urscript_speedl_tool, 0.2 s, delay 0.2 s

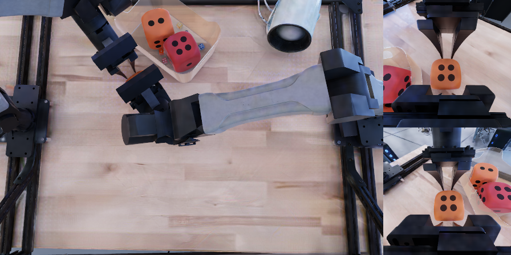R -106 634 137, -46 67 59, 80 3 59, 24. L -177 639 231, 39 74 -54, -80 -2 -60, 25. Camera 695, -1 99 12, 100 1 0

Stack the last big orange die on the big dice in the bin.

speedl(in_tool([0.045, -0.002, -0.020, 0.01, 0.09, 0.05]), a=5) # right
rq_move(170) # right
speedl(in_tool([0.042, 0.000, -0.019, -0.01, 0.11, -0.01]), a=5) # left
rq_move(170) # left
